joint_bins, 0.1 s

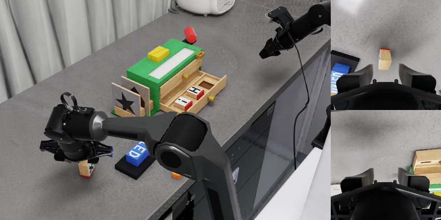R joints -9 59 -45 7 43 -9, 273 -330 127, 62 -5 -79, 9 100 1, 47. L joints 17 107 -87 -26 66 81, 419 329 76, 30 -33 -90, 82 58 6, 51. Camera -188 752 806, 49 -60 -63, -78 -63 0

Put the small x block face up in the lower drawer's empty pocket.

128 128 128 128 128 128 136 128 128 128 128 128 129 150
